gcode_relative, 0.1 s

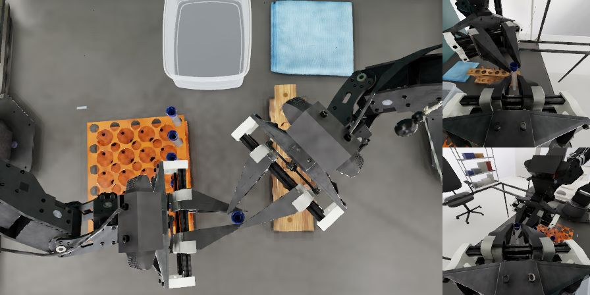R -127 -18 219, -65 71 -26, 74 68 0, 15. L -132 -7 179, 6 -95 -31, -100 -7 2, 12. Camera -137 -5 688, 19 2 -98, 0 -100 -3

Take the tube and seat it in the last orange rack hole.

T1 G91 G1 X0.0 Y0.0 Z0.0 A0.1 B0.1 C0.3 S28.2
T2 G91 G1 X0.0 Y0.0 Z0.0 A0.0 B0.0 C0.0 S0.0
